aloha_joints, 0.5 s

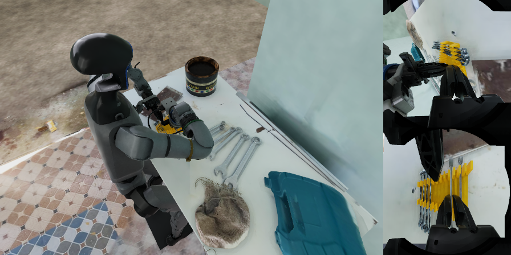R joints -69 -27 64 -18 57 65 11, 202 53 18, -1 51 -86, 100 1 0, 5. L joints -38 88 -66 -15 62 -37 23, 174 94 28, 6 -84 -54, 11 54 -83, 0. Camera -66 -517 783, 34 53 -78, 84 -54 0
[-0.665, 1.529, -1.147, -0.259, 1.084, -0.654, 0.396, 0.00, -1.203, -0.471, 1.116, -0.308, 0.987, 1.141, 0.200, 0.06]

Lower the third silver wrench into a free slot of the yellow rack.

[-0.666, 1.530, -1.151, -0.260, 1.083, -0.659, 0.385, 0.00, -1.198, -0.477, 1.118, -0.313, 0.984, 1.137, 0.195, 0.24]
